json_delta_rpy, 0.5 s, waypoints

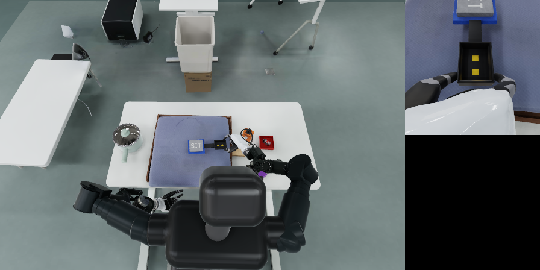R 484 -54 127, -8 70 -71, 99 11 0, 50, tips 9 147 167, 8 210 172, -6 152 121, -27 157 118, -48 161 114. L 228 170 64, 72 -69 -6, -4 4 -100, 59, tips 38 116 191, 41 187 195, 43 128 145, 61 132 143, 79 133 137. Camera -109 29 1241, 50 3 -86, 4 -100 -1

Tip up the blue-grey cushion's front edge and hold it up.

{"right": {"position": {"x": 1.0, "y": 1.6, "z": 2.7}, "rotation": {"roll": 0.2, "pitch": -0.4, "yaw": 0.1}, "grip": 0.00, "index": {"index_x": 0.0, "index_y": -0.3, "index_z": 0.0}, "little": {"little_x": 0.0, "little_y": 0.0, "little_z": -0.1}}, "left": {"position": {"x": 1.0, "y": -0.9, "z": -0.2}, "rotation": {"roll": -0.2, "pitch": -0.1, "yaw": 0.1}, "grip": 0.97, "thumb": {"thumb_x": 0.0, "thumb_y": 0.1, "thumb_z": 0.0}, "index": {"index_x": 0.0, "index_y": -0.3, "index_z": 0.0}}}
